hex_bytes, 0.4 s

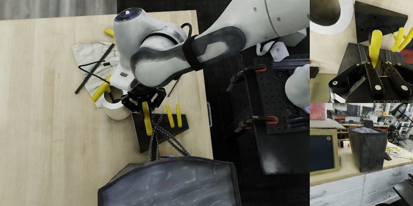R -27 946 246, 9 87 -49, 98 0 19, 19. Camera 1131, 0 96 29, 100 0 0

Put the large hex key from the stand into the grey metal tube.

6F483A5E68FB7F39F9FF0
